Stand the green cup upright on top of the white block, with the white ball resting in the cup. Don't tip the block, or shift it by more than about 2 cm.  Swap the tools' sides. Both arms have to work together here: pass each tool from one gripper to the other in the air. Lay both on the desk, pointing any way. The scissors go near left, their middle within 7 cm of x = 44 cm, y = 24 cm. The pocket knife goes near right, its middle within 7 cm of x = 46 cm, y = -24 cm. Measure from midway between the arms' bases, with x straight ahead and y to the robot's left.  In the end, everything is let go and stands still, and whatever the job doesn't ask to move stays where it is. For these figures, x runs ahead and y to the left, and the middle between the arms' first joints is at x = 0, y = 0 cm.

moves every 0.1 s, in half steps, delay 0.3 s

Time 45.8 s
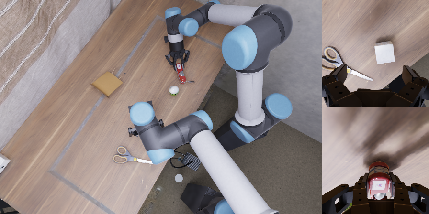C572 R526778393515581443597500525036 L485740298500600500597500526085

hold
hold
hold
hold
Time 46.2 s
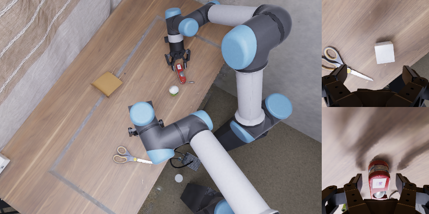C572 R526779393515581443597500525053 L485740298500600500597500526085

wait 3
R499488502500500500532
R499476502500500500532
R499466502500500500531
R500464500500500500519
R499464502502500501506
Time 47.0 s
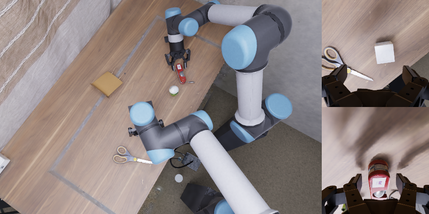C572 R526777393515581443597500525066 L485740298500600500597500526085

R499464502
R499464502
R499470502
R499482502
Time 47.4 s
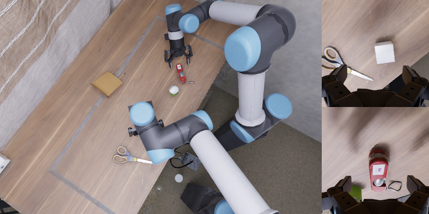C572 R526771393515581443597500525085 L485740298500600500597500526085

R499492502
R499494502
R499494502
R500496500
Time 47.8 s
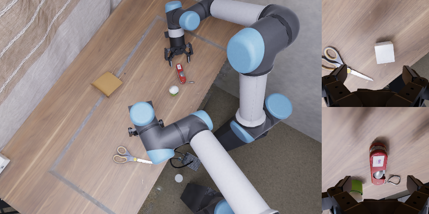C572 R526768393515581443597500525085 L485740298500600500597500526085

hold
hold
hold
hold
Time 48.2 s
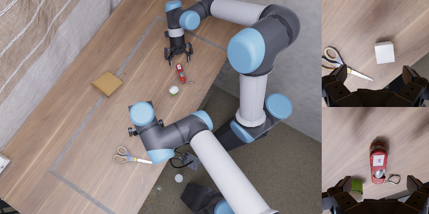C572 R526767393515581443597500525085 L485740298500600500597500526085

L488498479
L458492427
L426484357
L417480304
L432480285
L458484308
L481490365
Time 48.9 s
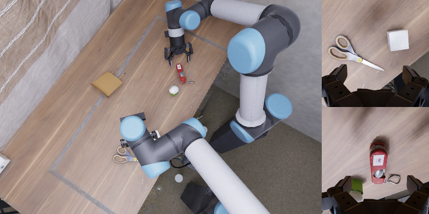C572 R526767393515581443597500525085 L474738276500600500597500526085

L494498438
L501502484
L503504499
L503504499
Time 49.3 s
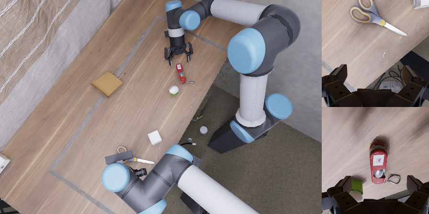C572 R526767393515581443597500525085 L468735249500600500597500526085

L503504499
L503504499
hold
hold
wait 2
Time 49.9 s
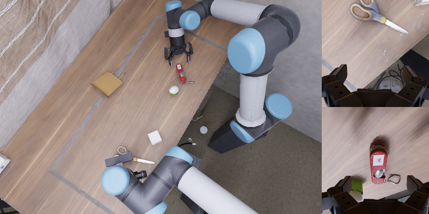C572 R526767393515581444597500526085 L469735249500600500597500526085

R496500492503496499500
R488496472514488505500
R475490444528478509500
R468482417540468516500
R465476400547462520500
R469470391551460525500
R475466392549462527500
R483466401544468528500
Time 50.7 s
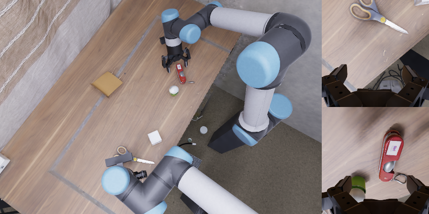C572 R521765380515593466591500542085 L469735249500600500597500526085

R488470419533474523500
R494480445521484515500
R498492474508492506500
R500500493
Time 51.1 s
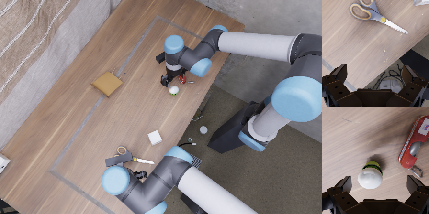C572 R517759362502600496580500561085 L469735249500600500597500526085

hold
hold
hold
hold
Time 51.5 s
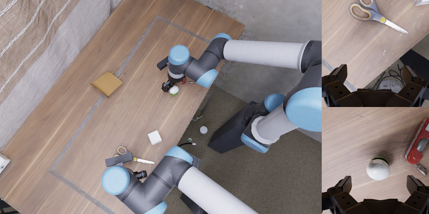C572 R517757360500600500577500563085 L469735249500600500597500526085

R499512497
R498524499
R498534499
R500536500
R501536498
R501534498
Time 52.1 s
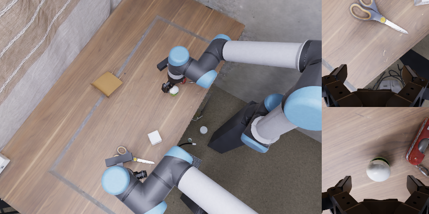C572 R517761360500600500577500563085 L469735249500600500597500526085

R501534498
R501530498
R501530498500500500488
R501532498500500500488
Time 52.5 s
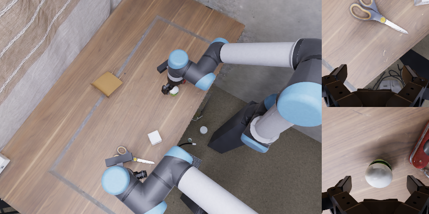C572 R517766360500600500577500563085 L469735249500600500597500526085

R501536498500500500488
R501530498
R501528498500500500495
R501526498
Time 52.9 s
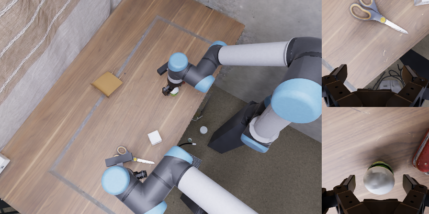C572 R517772360500600500577500563073 L469735249500600500597500526085

R501520498
R501514498
R501512498
R501510498499500497479
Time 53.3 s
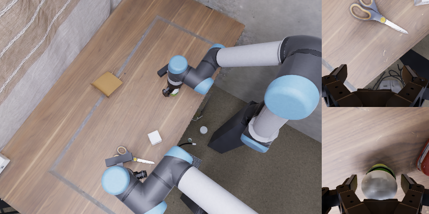C572 R517776360499600500577500563068 L469735249500600500597500526085

R501504498499500497479
R501500498500500500463
R501500498500500500478
R500498500500500500460
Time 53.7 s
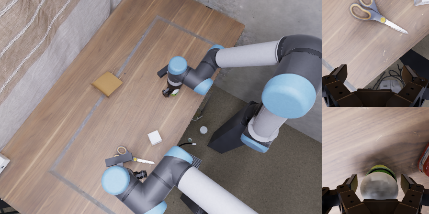C572 R517777359500600500577500563052 L469735249500600500597500526085

R500496500500500500460
R500498500500500500460
R500498500500500500460
hold
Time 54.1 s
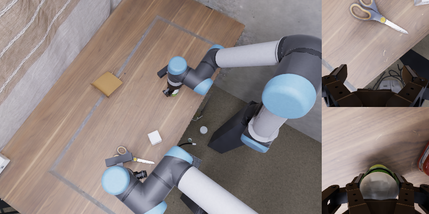C572 R517777359500600500577500563045 L469735249500600500597500526085

hold
hold
hold
hold
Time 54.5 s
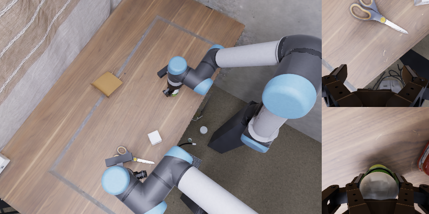C572 R517777359500600500577500563045 L469735249500600500597500526085

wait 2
R499486502
R499474502
R499466502
R500468500
R500468500
R500466500
R499476502
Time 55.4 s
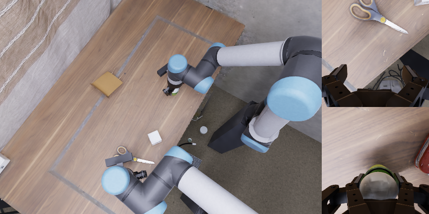C572 R517772359500600500577500563045 L469735249500600500597500526085

R497488501
hold
hold
hold
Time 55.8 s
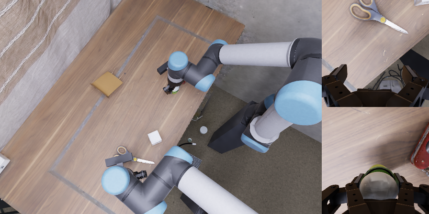C572 R517768359500600500577500563045 L469735249500600500597500526085

hold
R490498486
R462492449
R429482395
R405476339
R404472298
R417472275
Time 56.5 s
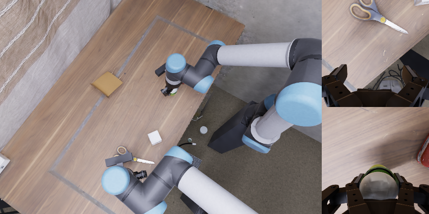C572 R511766351500600500577500563045 L469735249500600500597500526085

R439474278
R464480310
R484490372
R495498441
